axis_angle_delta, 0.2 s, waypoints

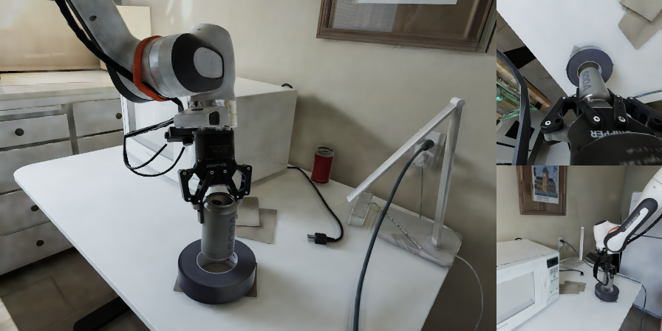R 432 -131 145, -15 -26 -95, 89 -45 -1, 64. Camera 58 -508 479, 71 59 -39, 66 -75 7

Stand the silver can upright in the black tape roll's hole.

position: 0.1 0.1 -0.8; rotation: -0.92 -0.38 -0.09 0.1; gripper: 2.4
